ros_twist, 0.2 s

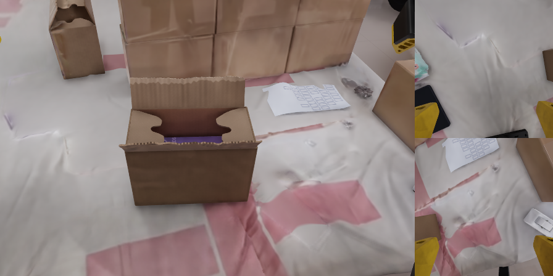R 281 -340 270, 41 10 -91, -15 -97 -18, 92. L 279 342 255, 32 -13 -94, -16 -98 8, 94. Camera -150 0 495, 74 -3 -68, -1 -100 3

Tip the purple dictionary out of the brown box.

right_twist: {linear: {x: 0.030, y: 0.083, z: -0.097}, angular: {x: 0.74, y: 0.30, z: -0.55}}
right_gripper: {position: 0.083}
left_twist: {linear: {x: 0.000, y: -0.083, z: -0.121}, angular: {x: -0.48, y: 0.22, z: -0.75}}
left_gripper: {position: 0.088}
